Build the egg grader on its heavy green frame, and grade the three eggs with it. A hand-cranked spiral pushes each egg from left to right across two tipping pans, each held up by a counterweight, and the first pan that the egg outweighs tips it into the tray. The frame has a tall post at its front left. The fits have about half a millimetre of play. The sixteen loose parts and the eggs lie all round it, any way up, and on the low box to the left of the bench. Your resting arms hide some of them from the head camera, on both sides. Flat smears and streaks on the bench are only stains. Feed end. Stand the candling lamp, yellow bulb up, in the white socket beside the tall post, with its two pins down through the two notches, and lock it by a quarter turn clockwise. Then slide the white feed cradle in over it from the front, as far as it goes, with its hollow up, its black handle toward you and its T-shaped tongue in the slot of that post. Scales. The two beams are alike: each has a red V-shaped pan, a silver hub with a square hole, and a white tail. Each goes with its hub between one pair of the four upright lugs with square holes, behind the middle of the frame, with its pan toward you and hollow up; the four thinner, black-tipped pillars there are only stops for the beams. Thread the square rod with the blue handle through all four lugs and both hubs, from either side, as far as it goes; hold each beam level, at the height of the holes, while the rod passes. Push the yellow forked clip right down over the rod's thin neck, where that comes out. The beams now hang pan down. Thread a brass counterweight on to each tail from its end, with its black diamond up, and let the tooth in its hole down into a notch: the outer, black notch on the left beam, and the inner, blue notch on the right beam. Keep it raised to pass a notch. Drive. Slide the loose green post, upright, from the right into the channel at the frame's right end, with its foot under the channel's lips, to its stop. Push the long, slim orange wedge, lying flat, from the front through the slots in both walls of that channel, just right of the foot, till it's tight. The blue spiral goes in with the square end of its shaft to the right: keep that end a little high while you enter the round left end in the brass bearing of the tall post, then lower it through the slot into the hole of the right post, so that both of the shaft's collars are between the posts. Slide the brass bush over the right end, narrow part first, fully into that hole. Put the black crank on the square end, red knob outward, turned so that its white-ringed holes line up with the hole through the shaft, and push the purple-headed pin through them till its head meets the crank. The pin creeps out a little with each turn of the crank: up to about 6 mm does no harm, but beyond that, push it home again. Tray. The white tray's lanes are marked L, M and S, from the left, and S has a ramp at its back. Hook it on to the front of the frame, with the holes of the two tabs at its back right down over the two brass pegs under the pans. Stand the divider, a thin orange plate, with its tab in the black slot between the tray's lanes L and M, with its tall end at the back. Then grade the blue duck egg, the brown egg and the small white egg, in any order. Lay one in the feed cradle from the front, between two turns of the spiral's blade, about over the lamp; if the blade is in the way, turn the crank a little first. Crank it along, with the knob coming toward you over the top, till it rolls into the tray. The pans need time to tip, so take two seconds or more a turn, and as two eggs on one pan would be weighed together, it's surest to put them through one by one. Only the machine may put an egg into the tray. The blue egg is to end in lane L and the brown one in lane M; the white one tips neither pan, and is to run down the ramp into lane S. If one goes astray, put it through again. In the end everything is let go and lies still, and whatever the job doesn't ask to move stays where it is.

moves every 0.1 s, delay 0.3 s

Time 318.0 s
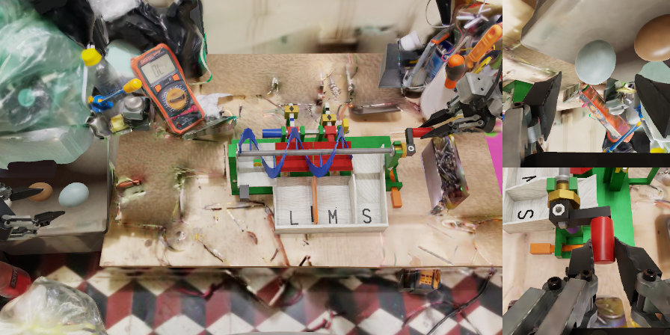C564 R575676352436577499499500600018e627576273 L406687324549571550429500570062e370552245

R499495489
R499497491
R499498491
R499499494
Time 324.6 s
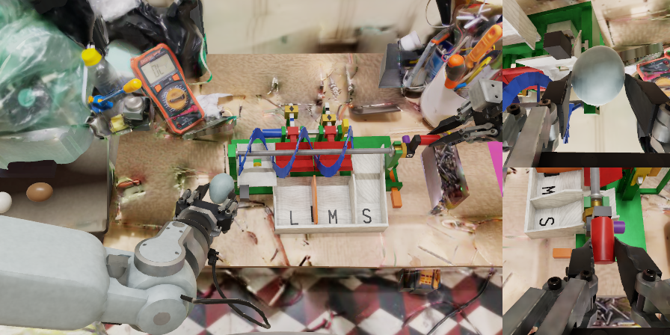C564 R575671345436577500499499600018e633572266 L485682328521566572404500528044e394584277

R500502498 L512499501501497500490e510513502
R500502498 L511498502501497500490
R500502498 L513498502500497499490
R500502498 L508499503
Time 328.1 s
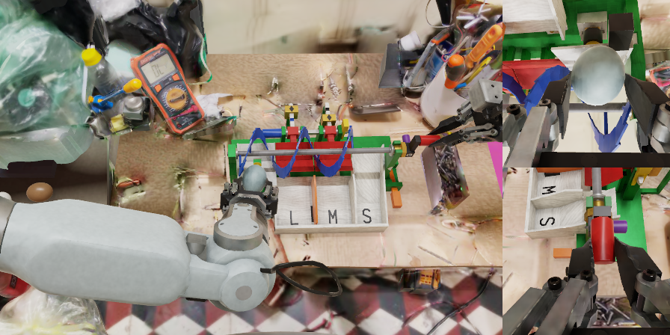C564 R575671345436577500499500600018e633572266 L498684333509570571401500512044e409596283

L502500508
L500500500
L500500500
hold
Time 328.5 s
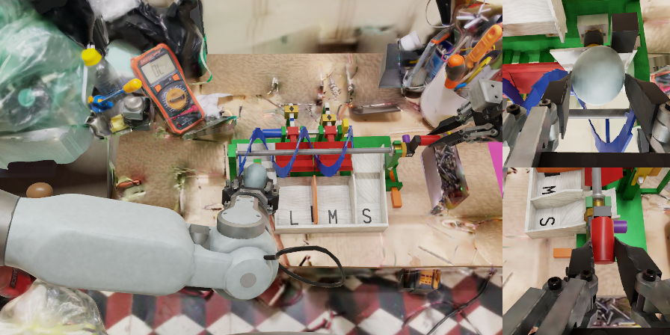C564 R575671345436577500499500600018e633572266 L498686335508572569401500511044e410596284

hold
hold
L501500502501501500490
L502500505
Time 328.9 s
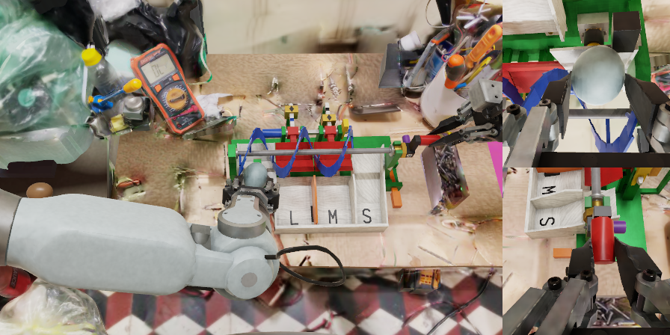C564 R575671345436577500499500600018e633572266 L498686335508571570401500511044e410596284

L502500507503502500490
L501500508503502499490
R500502498 L501500507503502499490
R500502498 L500499507503502500490
R500502498 L500499508504501500490
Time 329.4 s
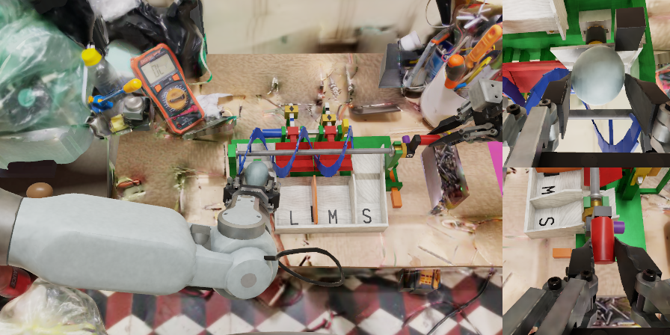C564 R575671345436577500499499600018e633572266 L499686337510569571401501513044e410596284

R500501497 L500500500500500500490
R500501497 L500500500500500500490
R500501496
R500501496
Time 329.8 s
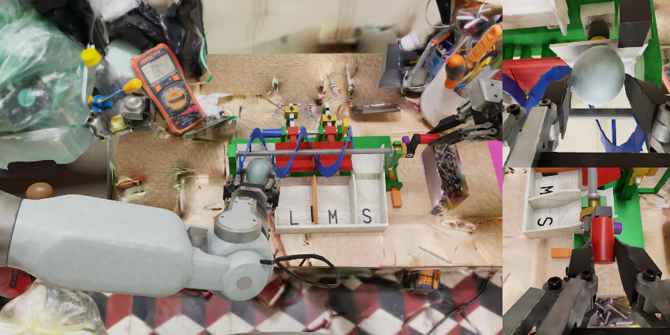C564 R575671346436577501500499600018e633572266 L499686338511567573401501515044e410596284

R500501496
R500502497
R500502497 L500500499
R500501497 L500501499
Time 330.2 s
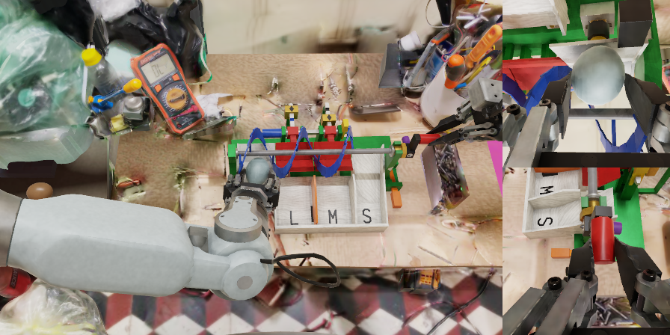C564 R575671346436577501500499600018e633572266 L499686338511567573401500515044e410596284

R500501496 L500501499499500500514
R500501496 L500501499499500500509
R500502497 L500501499499500500507
R500502497
R500501497
R500501497
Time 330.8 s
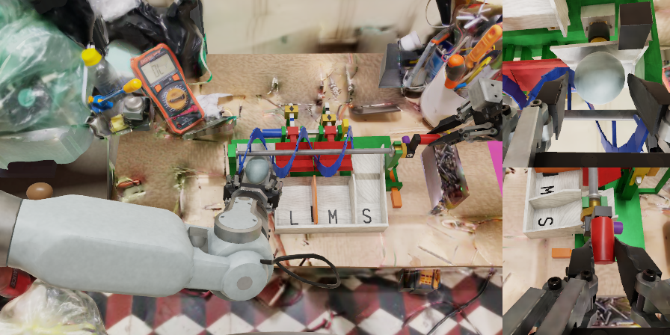C564 R575671346436577500500499600018e633572266 L499686338512568573401501515051e410596284

R500502497
R500502497
R500501497
R500501497
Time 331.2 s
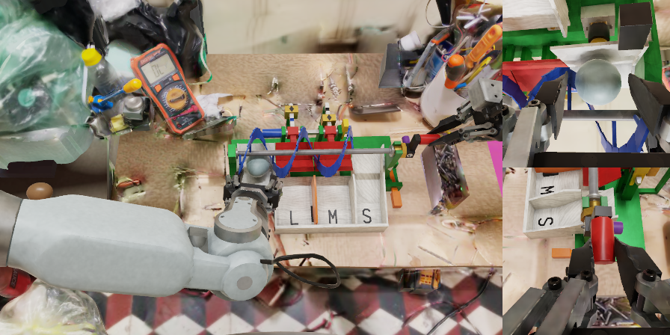C564 R575671345436577500500499600018e633572266 L499687338511568572401501515051e410596284

R500502497
R500502497
R500501497
R500501497
R500502497
R500502498 L499497489
R500501498 L497495478
R500501497 L498490468
R500502498 L497488463
R500502498 L500492475
R500502498 L487497484499505500500
R500501498 L471498489500508501500
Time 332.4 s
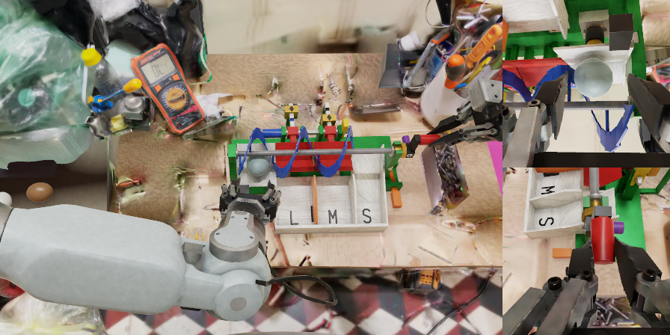C564 R575671345436577500499499600018e633572266 L498682329511567573401500514051e406595282

R500501498 L471500489499507501500
R500502495 L475502493499508500500e469480479
R500503492 L470503498499510501500e465475474
R500503491 L459506500499510502500
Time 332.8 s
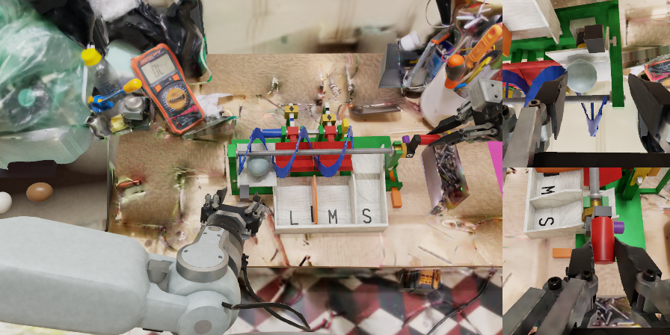C564 R575671345436577500499499600018e633572265 L490680325517568572402500522051e397589276

R500503494 L476503499499506501500
R501504493 L474504499499506501500
R501505492 L472505499499510500500
R501507489 L457507501500510502500
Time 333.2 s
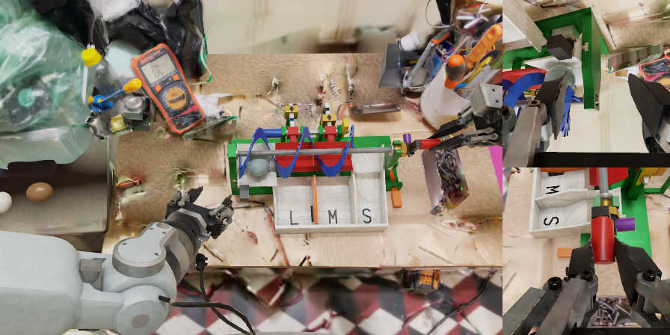C564 R575672343436577499499500600018e634572264 L478681325525568569406500534051e384578267

R500503495 L472506500500506502500
R500503497 L471506500499505502500
R500505497 L470505499499510500500
R500507495 L455507503499509502500
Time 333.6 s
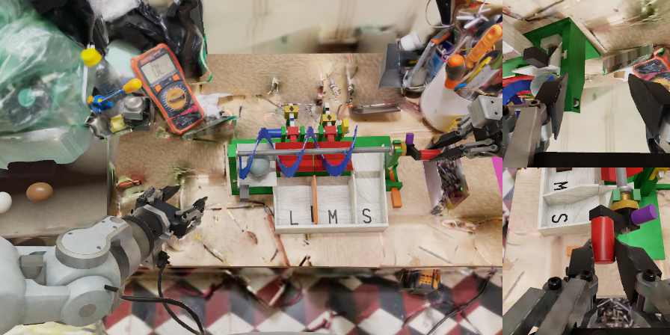C564 R575674338436577498499501600018e635572262 L467681326533568565411500546051e377570258

R501504498 L469507502499505502500
R501504500 L472505501500506502500
R500507500 L469505499499510501500
R500510499 L455507503499509502500
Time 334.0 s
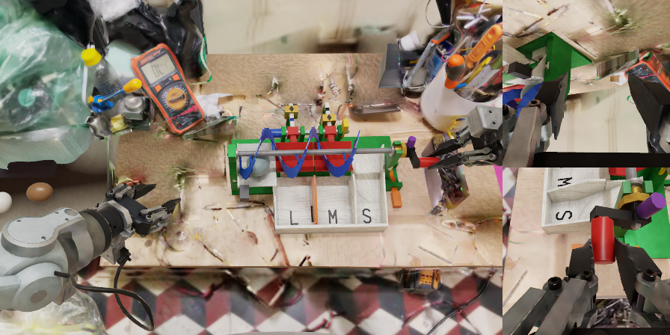C564 R575677336436577499499501600018e635572261 L456682327541569560417500556051e373563250

R500506500 L469506503500505502500
R501507502 L470506501500506501500e497499489
R501509503 L469505499499510500500e497499489
R501511503 L454507504500509502500
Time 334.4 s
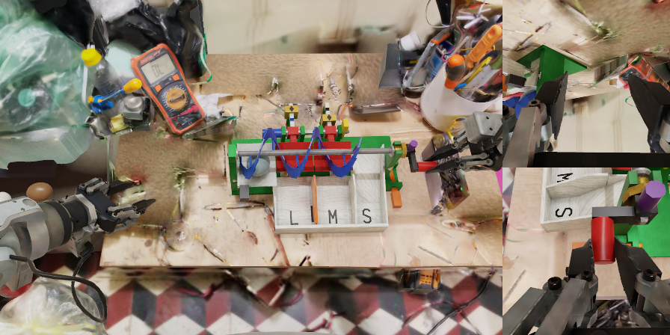C564 R575680336436577499499500600018e635574262 L445683328547569555425499566051e371560245

R501507502 L469505504500505502500
R501507504 L469505503500505502500
R500509506 L468504501500509501500
R500510507 L457506504500510502500
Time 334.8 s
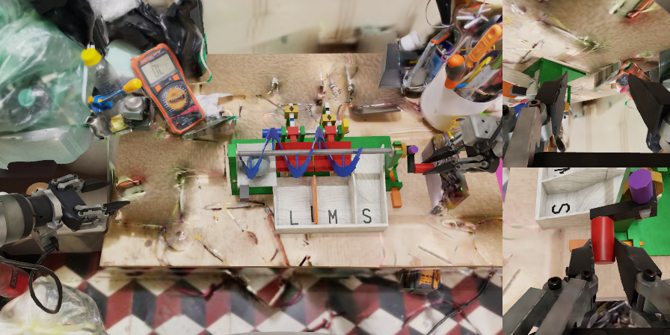C564 R575683337436577500499500600018e633576264 L433684328553570548433500575051e370559243

R501506504 L471505504500505502500
R501505506 L471504504500505502500
R500507509 L469504500499509500500
R501507510 L463505504500508502500
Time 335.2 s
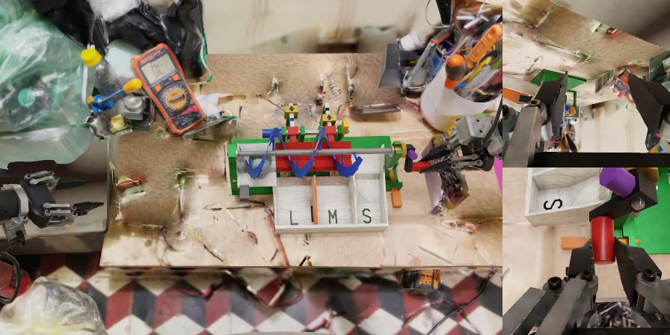C564 R575686340436577500499500600018e631578266 L422685328558570541443499582051e370560244

R501505511 L462506504500507502500
R501504514 L462506501499509501500
R501503510 L470505502499505502500
R501499512 L471505503500505502500e504513506
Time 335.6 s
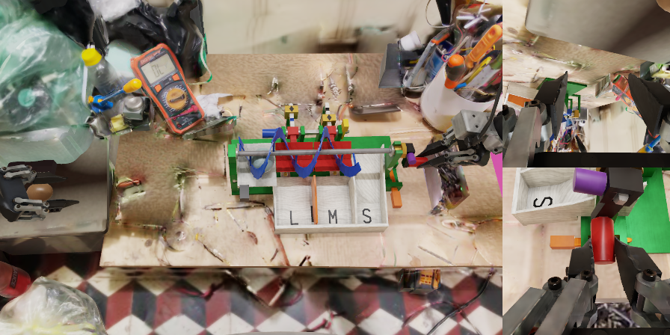C564 R575688344436576500499500600018e628580269 L412685328564570533454500589051e372562248

R501496515 L473504500500508501500e507519510
R501492519 L466506503500507502500
R501488519 L467505503500506502500
R501483517 L472505502500505501500
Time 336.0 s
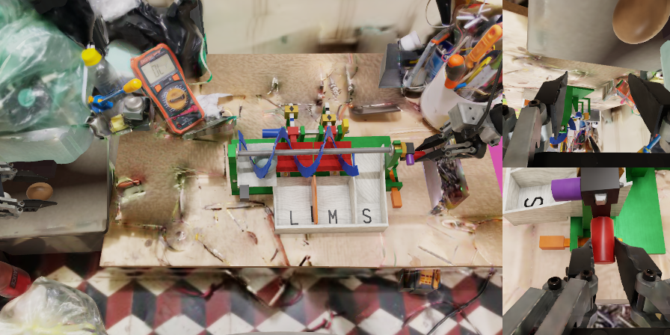C564 R575688347436577498498501600018e625581273 L402686329567570525465500594051e374566253

R501479515 L473504501499505501500
R500476510 L475505500499504502500
R500476506 L477504502500504502500e513527507
R499477500 L485503500e508520500
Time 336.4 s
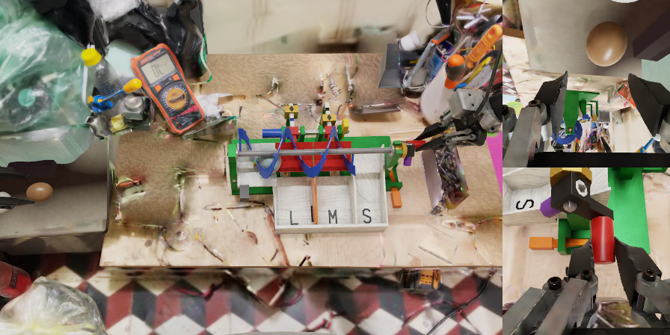C564 R575684352437577498498501600018e624580275 L393687329569570518474501597051e379574259

R499480496 L492502503
R499487496 L496502499
R499491495 L499503497
R499492494 L500502498
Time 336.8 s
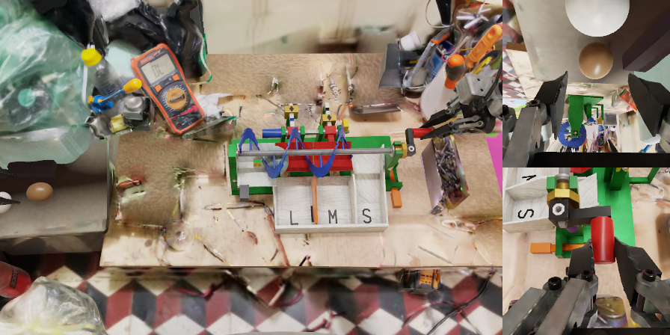C564 R575676352436577499499500600018e626576274 L387687331568571516477500597051e382581262

R499492493 L500502498
R499493493 L500502498
R499495495 L500502498
R499497495 L500502498
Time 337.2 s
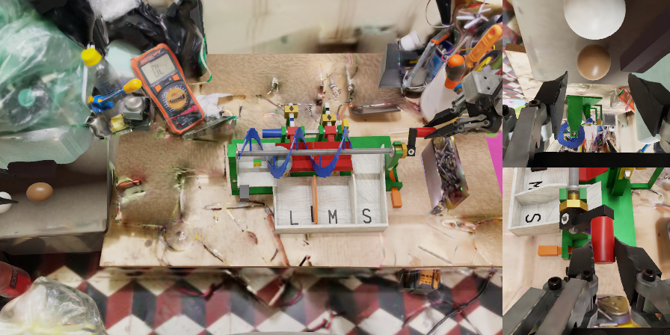C564 R575673350436577500500500600018e629574271 L387687331568571516477500597051e382581262

R499498494 L500502498
R499498493 L500502498
R499499495 Le498502495
R499500498 Le498502495
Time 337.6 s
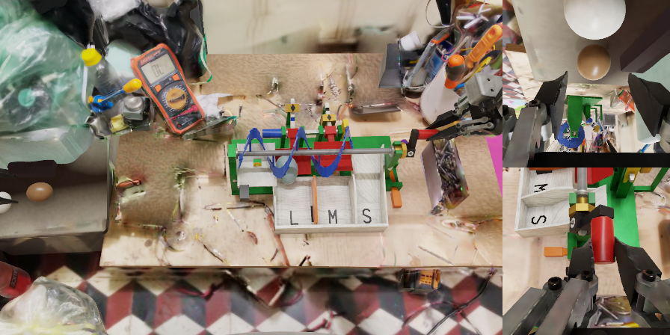C564 R575672348436577500499500600018e631573269 L387687330568571516477500597051e382581262

hold
hold
hold
hold
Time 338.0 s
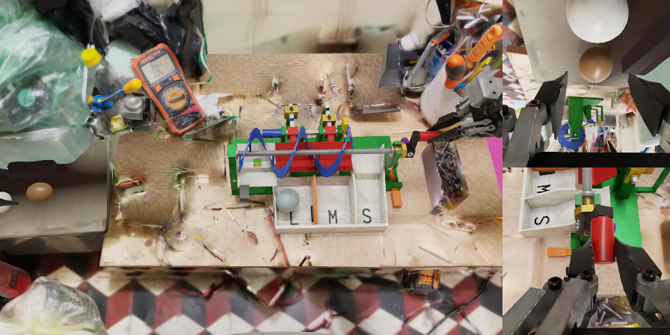C564 R575672347436577500499500600018e632572268 L387688330568571516477500597051e382582261

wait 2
L507506502500502500500
L512510503500505500500
L512509504500504500500
L508505507502501499500
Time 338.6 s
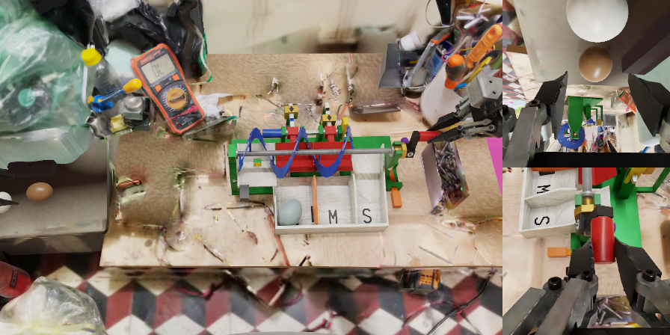C564 R575672347436577500499500600018e632572268 L387688330568572515478501598051e383583261

L504507503501501500500
L508507504501501500500
L506504504
L504503503
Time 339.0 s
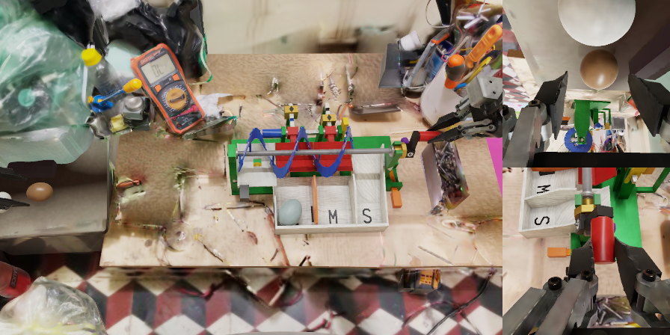C564 R575672347436577500499500600018e632572268 L392692331569572511483501599051e386588263

L505505501500501500500e507509504
L506506501e508509504
L506505504
L502503503
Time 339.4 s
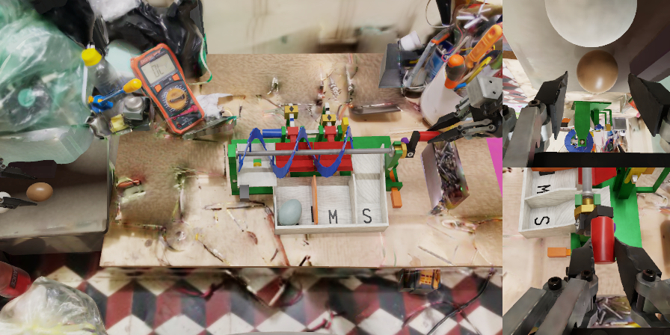C564 R575672347436577500499500600018e632572268 L394694331568572510485500599051e387590263

L501502502500500500460
L500501501500500500460
L500500501500500500460
L500500501500500500464
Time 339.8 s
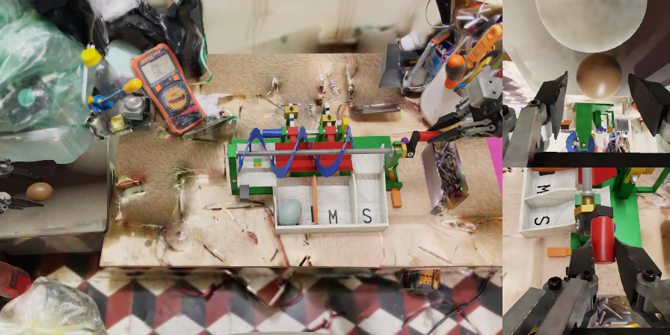C564 R575672347436577500499500600018e632572268 L395695332569572510485501599043e389592264

L500500501500500500464
L500500501500500500464
hold
hold
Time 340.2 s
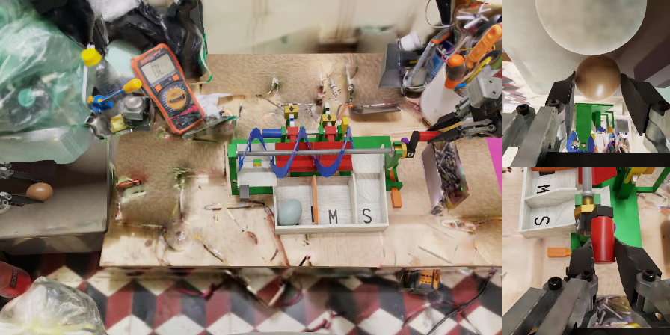C564 R575672347436577500499500600018e632572268 L395695332569572510485501599037e389592264

L506489501501497499490
L513479501500495499490
L528483496499493498490
L545492498500490496490
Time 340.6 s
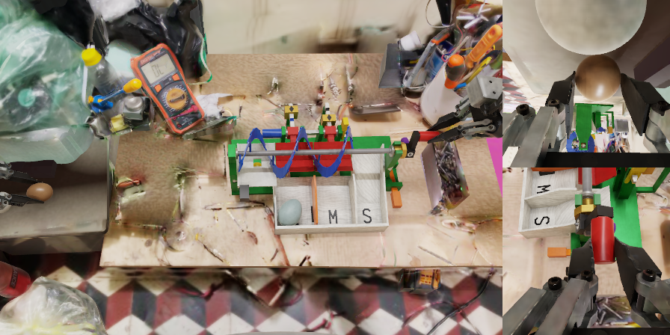C564 R575672347436577500499500600018e632572268 L396694333569571513482500598037e387590261

L547497493499490495490
L543496494499490496490
L543496496499489496490
L543495496499489496490
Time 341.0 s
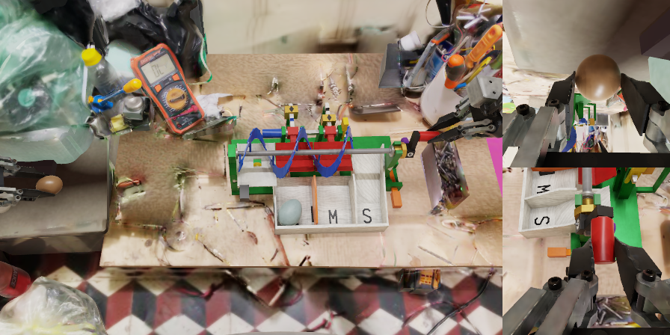C564 R575672347436577500499500600018e632572268 L406690333568570523466502594037e377582248

L543495496499489496490
L542495496499488496490
L542495495499488496490
L542495495499488496490
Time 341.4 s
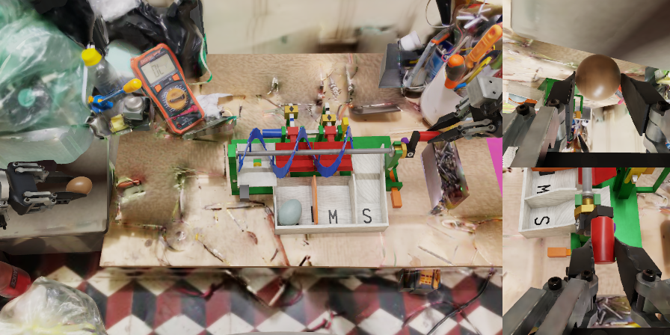C564 R575672347436577500499500600018e632572268 L420689332565568534450505586037e373576240

L542495495499488496490
L541496495499489497490
L541496495498488497490
L542496495498488496490
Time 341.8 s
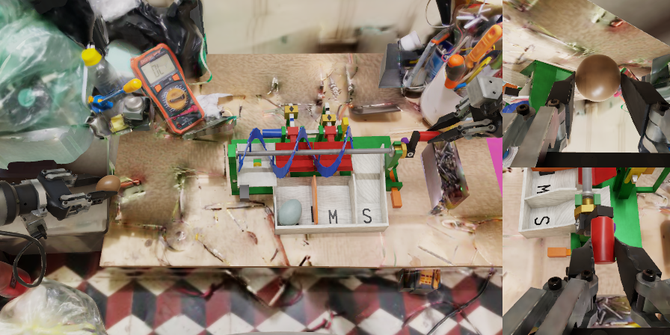C564 R575672347436577500499500600018e632572268 L434687332560565546434508575037e371574236

L542496493499489496490
L542496494499488496490
L541497494498487496490
L542496494498488496490
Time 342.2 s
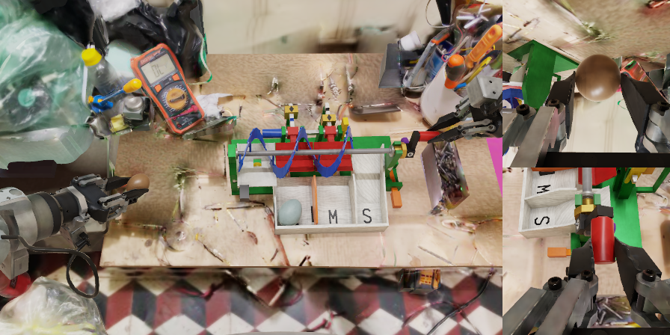C564 R575672347436577500499500600018e632572268 L448686332553564556422511562037e372576235

L541496494498488496490
L541496495499488496490e512530499
L538496495499489496490e513530499
L537495496499488496490
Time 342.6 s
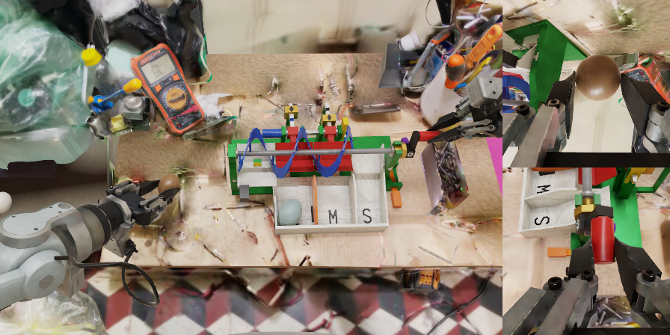C564 R575672347436577500499500600018e632572268 L462685331544563564412515545037e375583236

L537495498499487497490
L530496497499492497490
L527496498499492497490
L526498499499489498490
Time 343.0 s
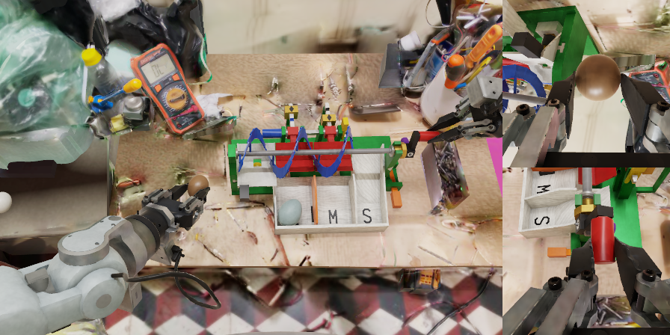C564 R575672347436577500499500600018e632572268 L477684330534563570406519528037e381595237

L525496497499494497490
L519497498500495498490
L516499500500492499490
L519499498499494498490
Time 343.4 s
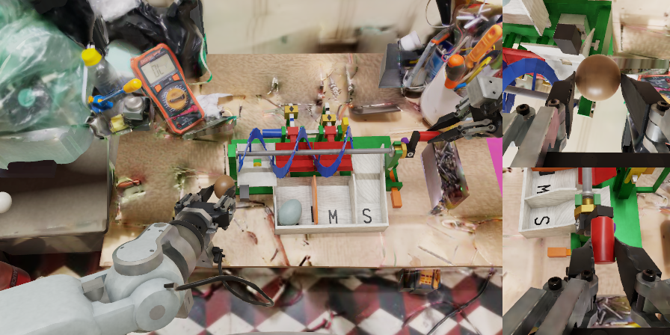C564 R575672347436577500499500600018e632572268 L487683329529562573404523518037e389606239

L513500498499495499490
L510501499499495499490
L512500499500496499490
L507500499
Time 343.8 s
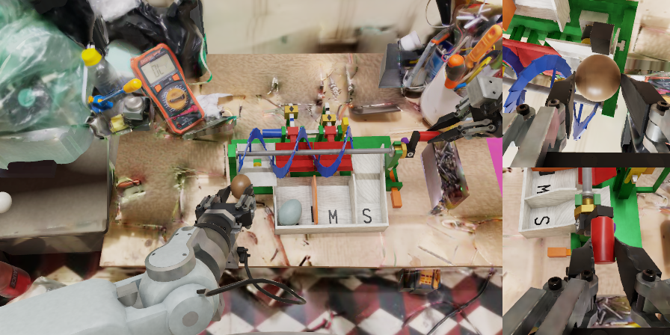C564 R575672347436577500499500600018e632572268 L492682329522562575403524509037e395613239

L507501499500498499490
L506501498499497499490
L507501498499497500490
L508500499500497500490
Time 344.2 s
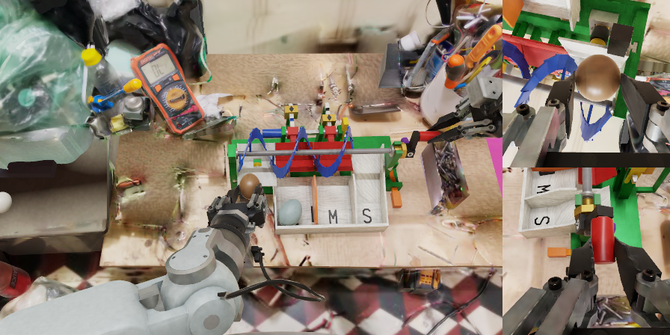C564 R575672347436577500499500600018e632572268 L496682329520562576403526505037e399617240

L506501499
L503502498
L500502499
hold
